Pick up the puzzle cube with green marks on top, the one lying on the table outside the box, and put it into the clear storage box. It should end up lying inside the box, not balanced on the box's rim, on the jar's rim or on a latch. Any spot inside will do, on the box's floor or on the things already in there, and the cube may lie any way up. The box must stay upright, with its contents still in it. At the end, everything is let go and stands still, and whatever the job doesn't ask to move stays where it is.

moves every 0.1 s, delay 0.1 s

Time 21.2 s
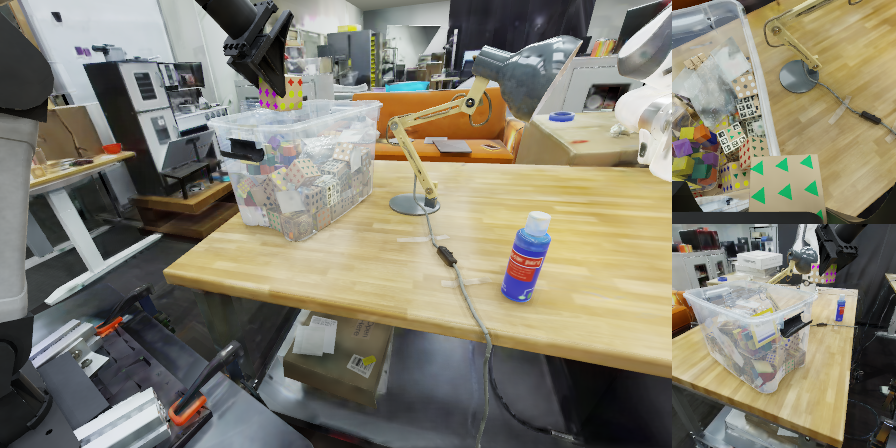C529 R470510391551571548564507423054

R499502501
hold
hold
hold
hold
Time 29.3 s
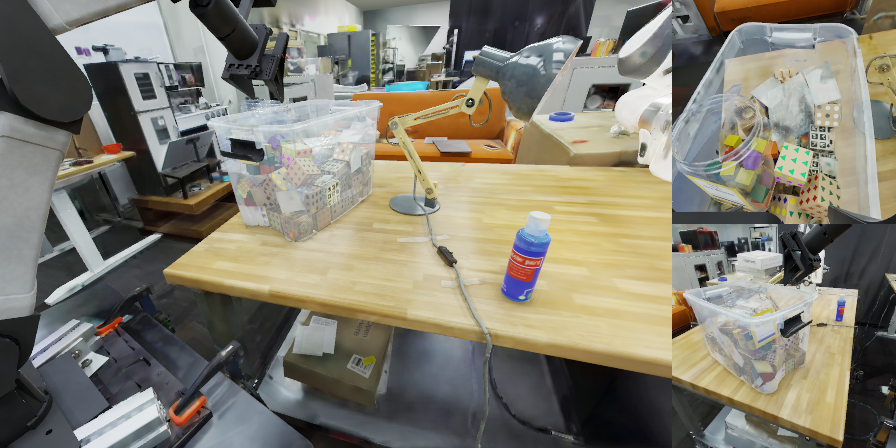C529 R461514418531560574589509456074

hold
hold
hold
hold
hold
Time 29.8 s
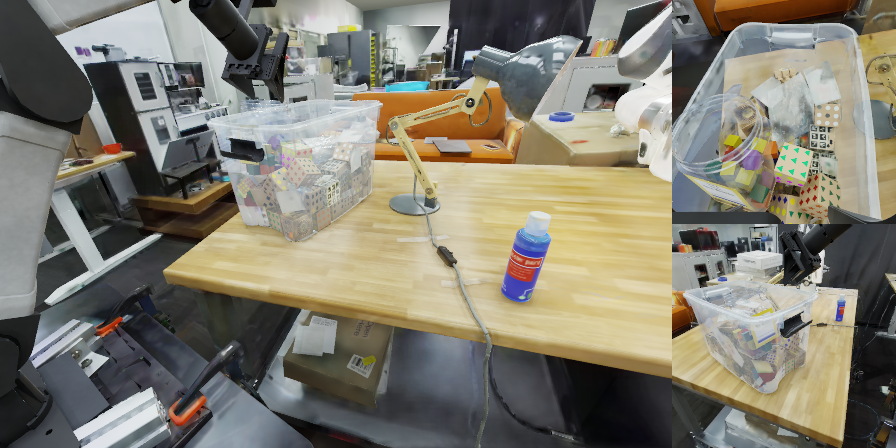C529 R461514418531560574589509456074

hold
hold
hold
hold
hold
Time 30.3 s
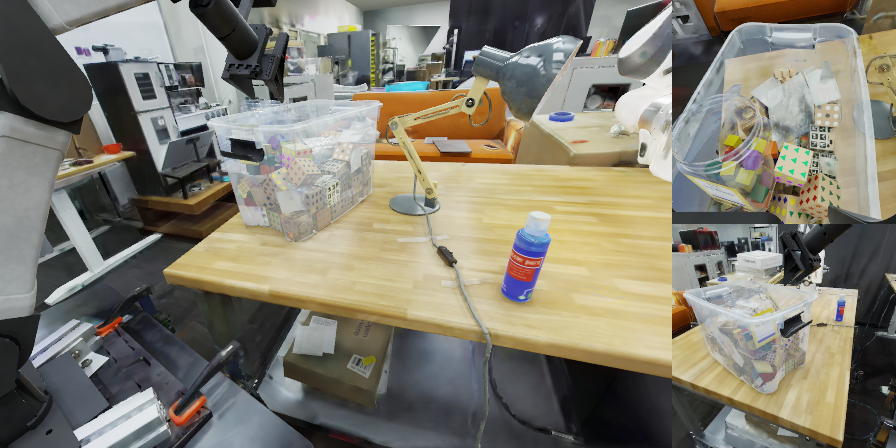C529 R461514418531560574589509456074

done
